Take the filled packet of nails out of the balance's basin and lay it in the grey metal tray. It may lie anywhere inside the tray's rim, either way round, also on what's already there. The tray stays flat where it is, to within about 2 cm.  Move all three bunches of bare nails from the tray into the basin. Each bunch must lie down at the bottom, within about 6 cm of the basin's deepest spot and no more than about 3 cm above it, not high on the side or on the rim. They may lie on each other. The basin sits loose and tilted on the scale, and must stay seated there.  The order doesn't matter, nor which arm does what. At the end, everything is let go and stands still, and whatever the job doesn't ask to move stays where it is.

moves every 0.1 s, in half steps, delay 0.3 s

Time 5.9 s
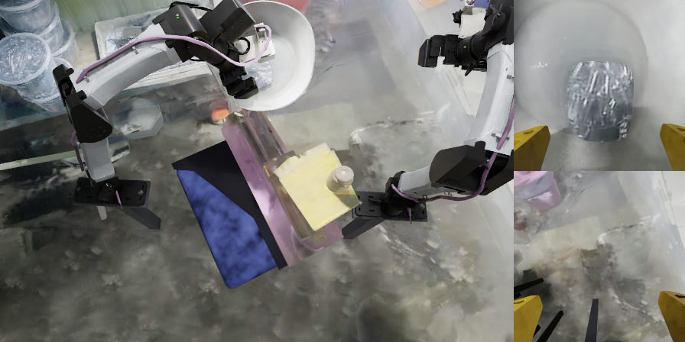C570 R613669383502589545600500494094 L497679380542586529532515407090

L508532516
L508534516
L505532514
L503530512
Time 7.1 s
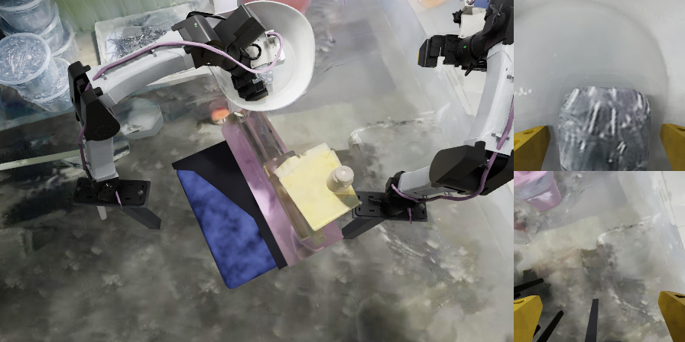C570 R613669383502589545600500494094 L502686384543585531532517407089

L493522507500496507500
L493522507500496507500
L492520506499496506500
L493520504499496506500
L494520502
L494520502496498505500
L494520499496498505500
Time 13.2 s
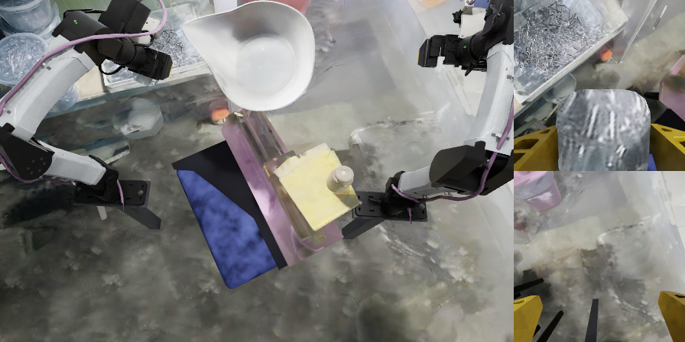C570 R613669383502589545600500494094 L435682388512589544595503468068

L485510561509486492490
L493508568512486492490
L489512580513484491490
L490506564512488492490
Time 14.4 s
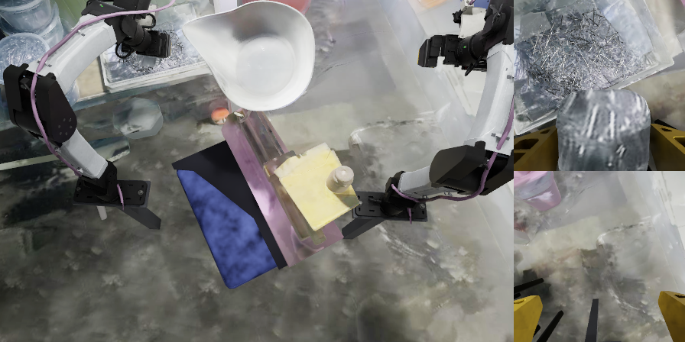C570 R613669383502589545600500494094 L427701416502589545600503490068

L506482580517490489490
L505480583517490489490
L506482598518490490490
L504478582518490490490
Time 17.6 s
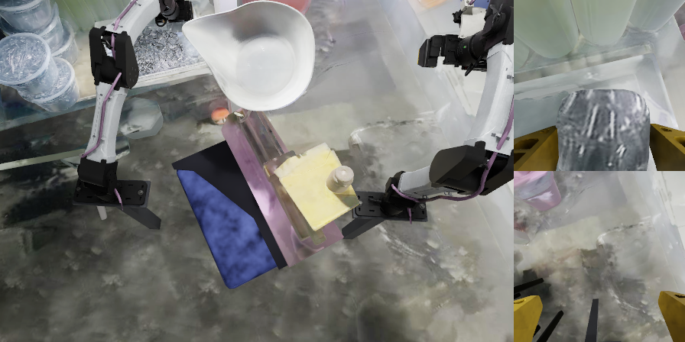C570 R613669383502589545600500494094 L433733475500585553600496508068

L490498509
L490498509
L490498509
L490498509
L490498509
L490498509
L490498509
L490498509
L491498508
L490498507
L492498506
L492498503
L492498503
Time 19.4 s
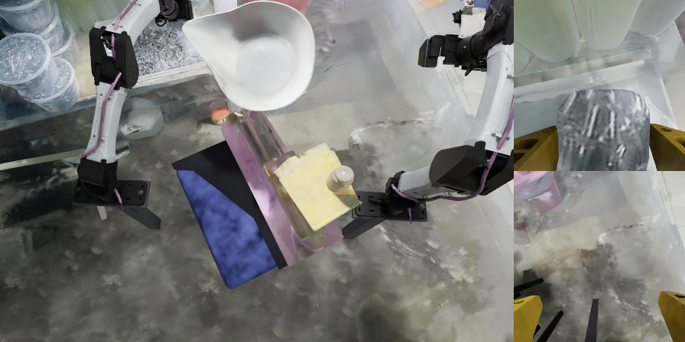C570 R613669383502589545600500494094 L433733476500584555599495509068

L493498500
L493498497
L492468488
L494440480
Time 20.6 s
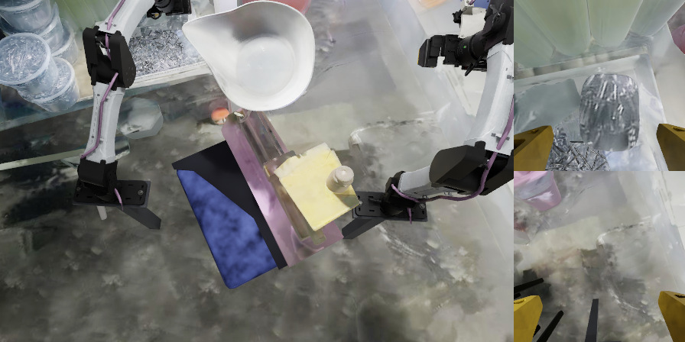C570 R613669383502589545600500494094 L431720471498586551599496511084

L482424401499492498500
L483436403499492498500
L482444406502490499500
L483444410503490498500
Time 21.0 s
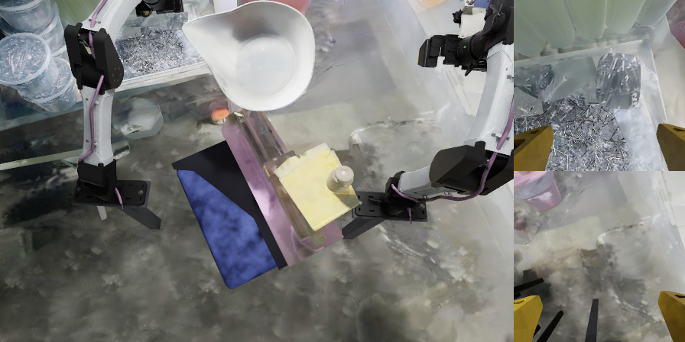C570 R613669383502589545600500494094 L427711459495588547599497514084

L481446411505490497500
L480448412505490497500
L480450412506490498500
L481454411504490499500
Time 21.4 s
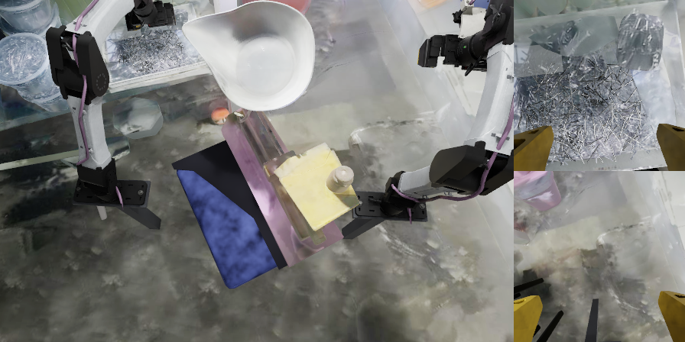C570 R613669383502589545600500494094 L422711444492591540598500520084

L480458410503492498500
L477476416503492498500
L474496421502490499500
L477502438502492499500
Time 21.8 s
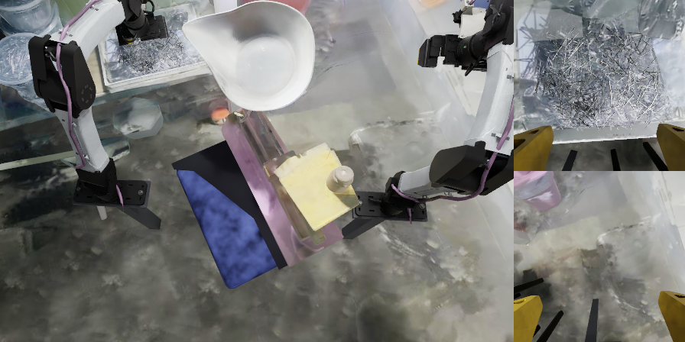C570 R613669383502589545600500494094 L418710431489592537597501526084

L483516471504494499500
L486520497509496499500
L491518511511498498500
L493516514511500498500
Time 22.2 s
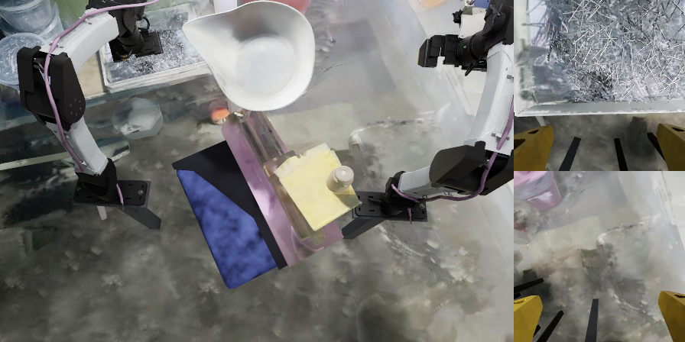C570 R613669383502589545600500494094 L414714419487594532596503529084

L496516515509500499500
L498520511
L500516507
L501508504
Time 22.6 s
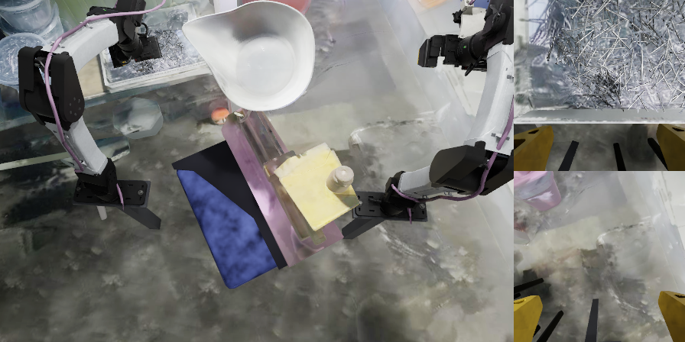C570 R613669383502589545600500494094 L412719420487593534595502532084

L499506503
L500506500
L499508498
L499510498
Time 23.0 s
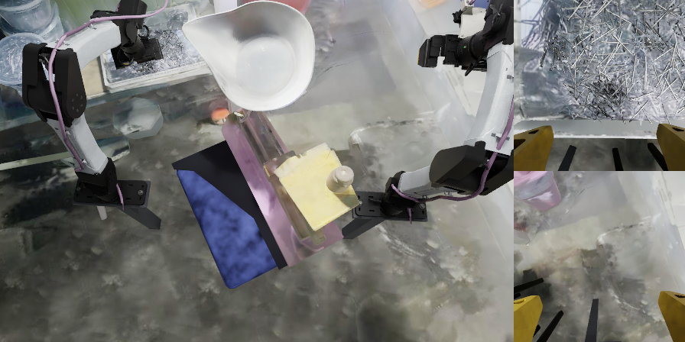C570 R613669383502589545600500494094 L412723422487593535595501532084

L499504496
L501500494
L502494492
L502494492
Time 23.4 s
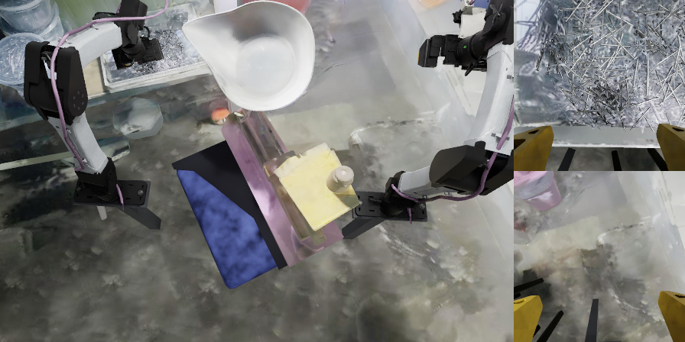C570 R613669383502589545600500494094 L412725424487593535594501533084

L501494490
L501494490
L501494490
L501494490
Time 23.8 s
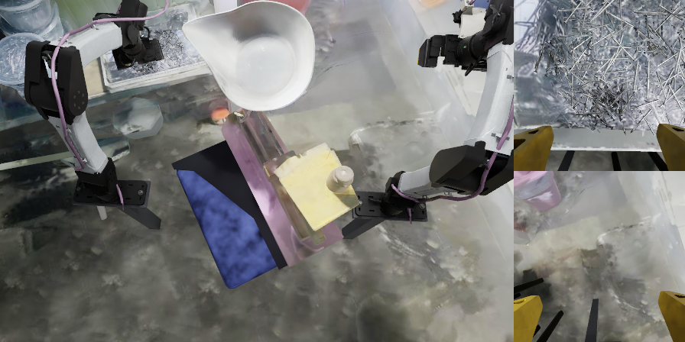C570 R613669383502589545600500494094 L411726424487592536594500533084

L501494490
L501494490
L501494490
L501492490
L503490493
L502488496
L503486498
L503486498
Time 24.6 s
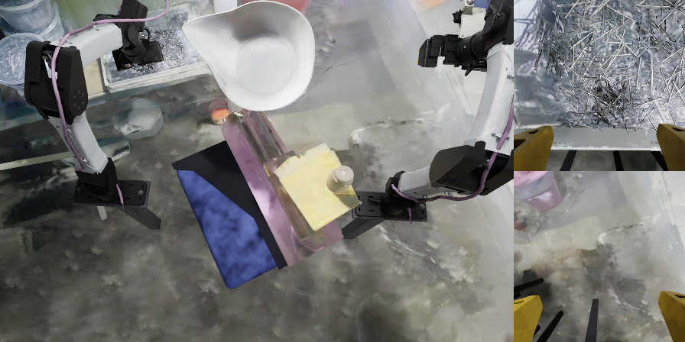C570 R613669383502589545600500494094 L411727423487593535595502532084

L504494502501494497484
L503502508498486497484
L505512514497476495491
L505522521494468494500
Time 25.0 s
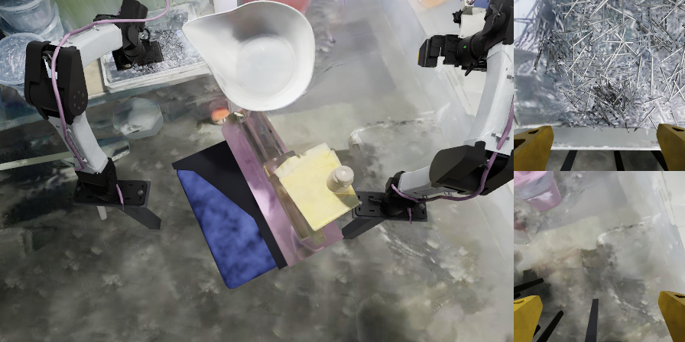C570 R613669383502589545600500494094 L411727423487593535595502532081

L503532522492464496500
L501532519493466497500
L501522512496472498500
L499516506499480498500
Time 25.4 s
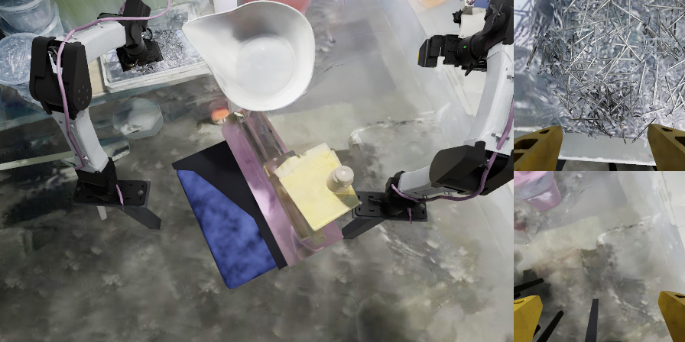C570 R613669383502589545600500494094 L412730425486594531592501540069

L498512508500486500500
L499512510500488500500
L498514511500490500500
L499508513503492501500
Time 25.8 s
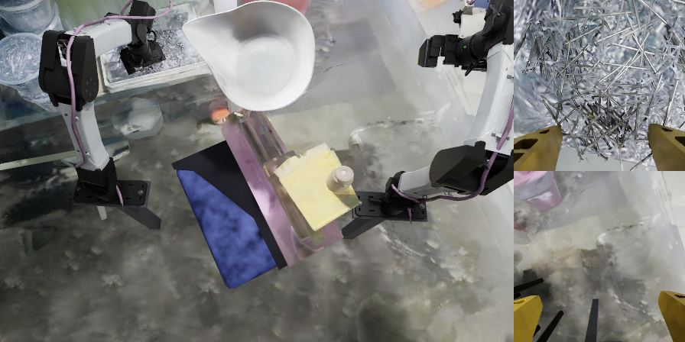C570 R613669383502589545600500494094 L411736427484595526587501550069

L499510513503494501500
L498516511503494501500
L497520509
L496520505
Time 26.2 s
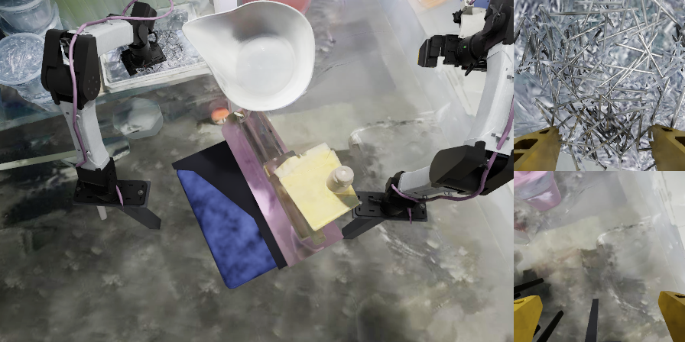C570 R613669383502589545600500494094 L411738427483595526585501552069

L496520501
L498520497496496501500
L498520494494496499500
L498520494494496499500
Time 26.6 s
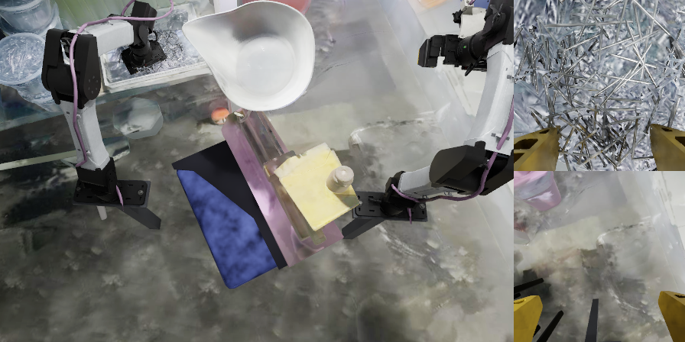C570 R613669383502589545600500494094 L411738429483594528585500553069

L498520494494496499500
L498520494494496499500
L498520494494496499500
L498520494494496499500
L498518494494496499500
L500518493494498499500
L501518490494498499500
L502518489493498497500
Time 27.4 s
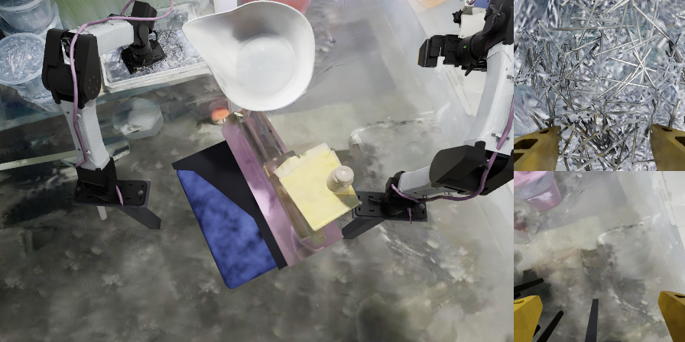C570 R613669383502589545600500494094 L411738430482594529585500553069

L502518489493498497500
L503516483493500497460
L505514479493500497460
L510514479493500497460
L516510477492502496470
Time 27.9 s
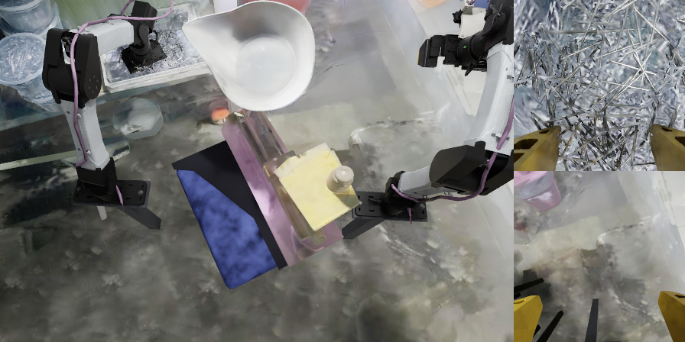C570 R613669383502589545600500494094 L410738430481594529584500554060

L516510477492502496480
L513510477492502496481
L513510477492502496481
L513510477492502496481
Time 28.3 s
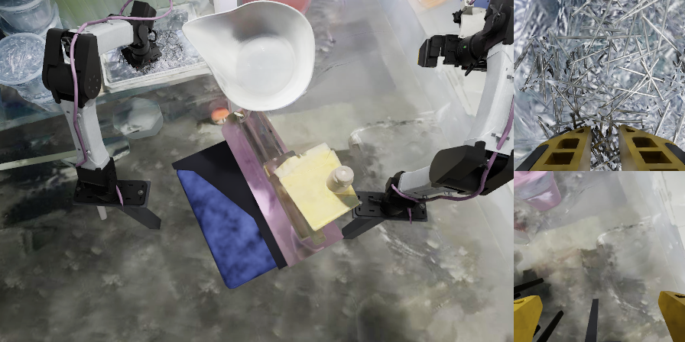C570 R613669383502589545600500494094 L409738430480593529583501555020

L513510477492504496490
L513510477492504496490
L512510478492502496490
L512510478491502497490
L512510478492502496490
L510510479492502496490
L510510479492502496490
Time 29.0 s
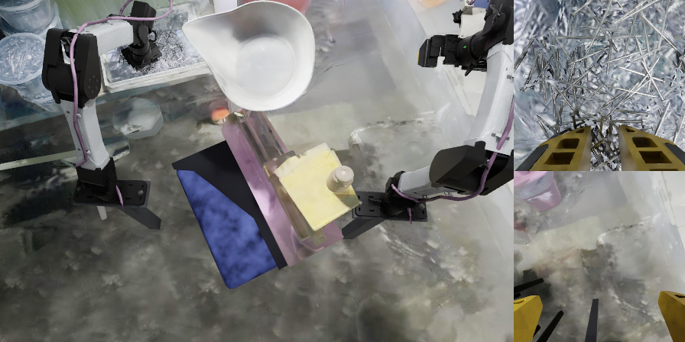C570 R613669383502589545600500494094 L409738430480593529583501555020

L508478473491502497490
L509448467491502497490
L511408459493504497490
L514372452498508497490
L525340444509516499490
L528356462513516498490
L536362439511522502490
L540380427512528504490
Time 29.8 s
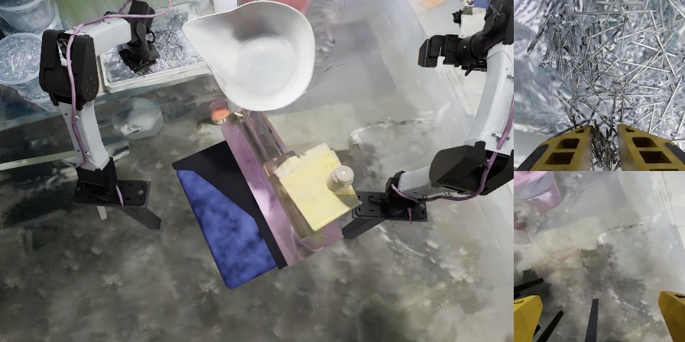C570 R613669383502589545600500494094 L410733425481595524583503555020

L545378409514536507490
L554368401519540507490
L556362407524542508490
L556368412524540508490
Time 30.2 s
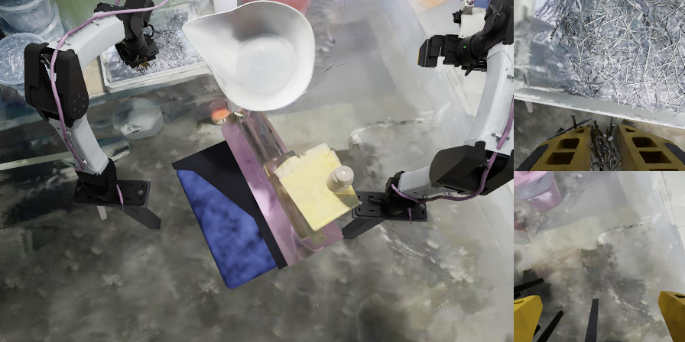C570 R613669383502589545600500494094 L416717416484595528588501547020

L554376413523540509490
L559380416523540509490
L562374424526540507490
L568364433530540502490
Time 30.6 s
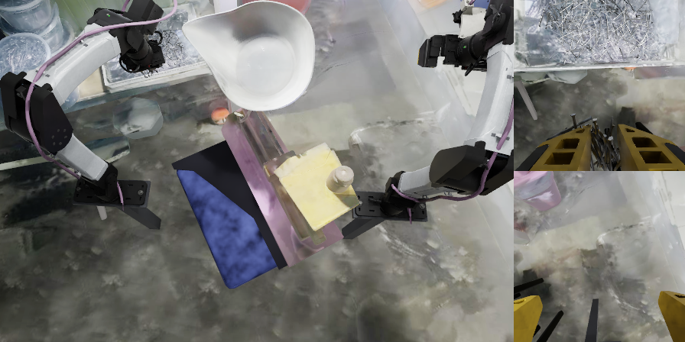C570 R613669383502589545600500494094 L428701401491592538596498526020

L567360435531540499490
L568364437531538499490
L570368439531538499490
L565388449526534499490
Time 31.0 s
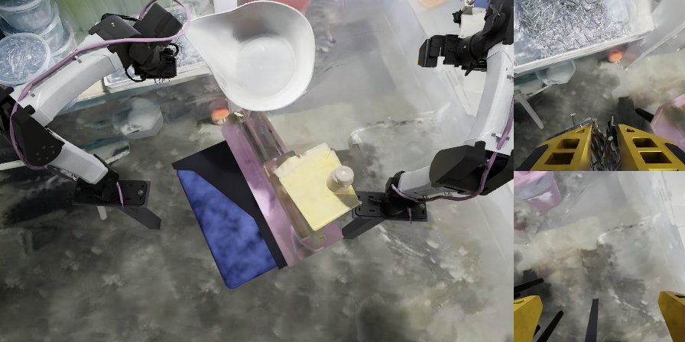C570 R613669383502589545600500494094 L442688389499589545600499503020

L557410464522528500490
L553428471518524502490
L529442483516516502490
L537444487516518499490
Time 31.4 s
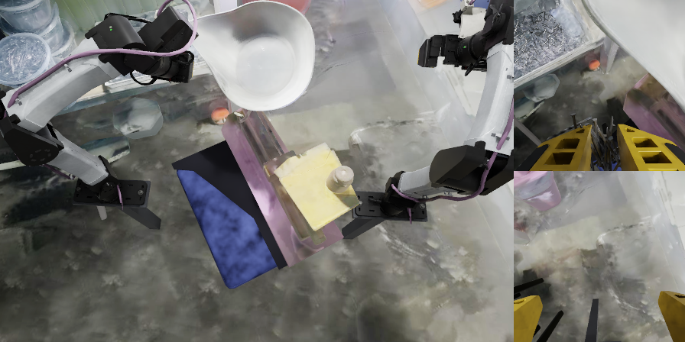C570 R613669383502589545600500494094 L458672379513584552598498480020

L548444489515520497490
L568442490515524497490
L552448494514520495490
L549460498512520497490
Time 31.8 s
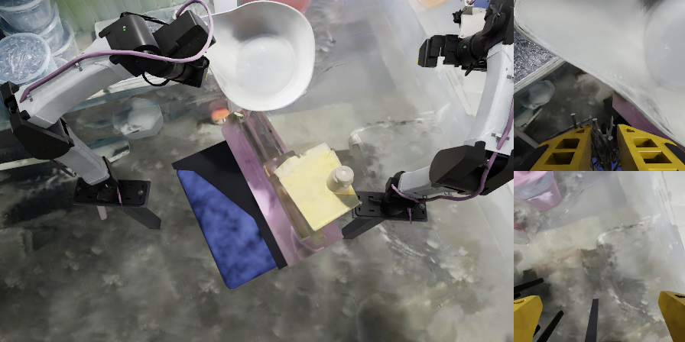C570 R613669383502589545600500494094 L467669375516584552596500471020

L553468503509520496490
L574468506508524494490
L557470502506520494490
L554484505504520495490
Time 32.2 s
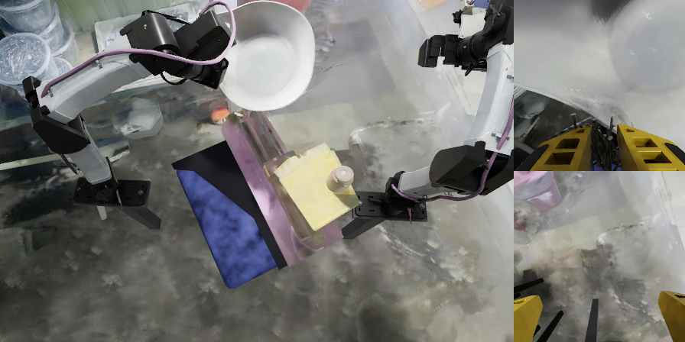C570 R613669383502589545600500494094 L477668375520583552592502462020

L550494510502520496490
L552494513502520496490
L550504517499518496490
L539504522501516494490
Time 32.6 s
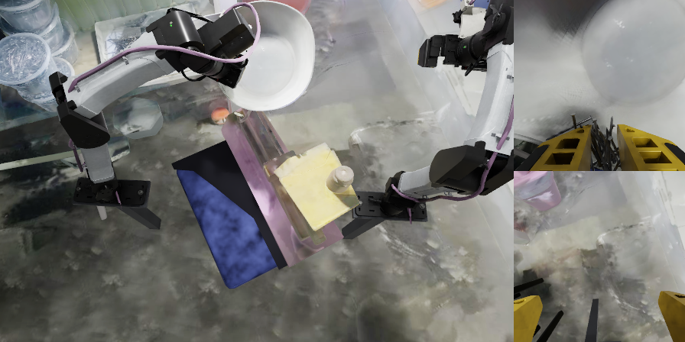C570 R613669383502589545600500494094 L486671377521584549590503456020

L527498523503512493490
L520480518505510489490
L517480515506510491490
L516482513506508491490
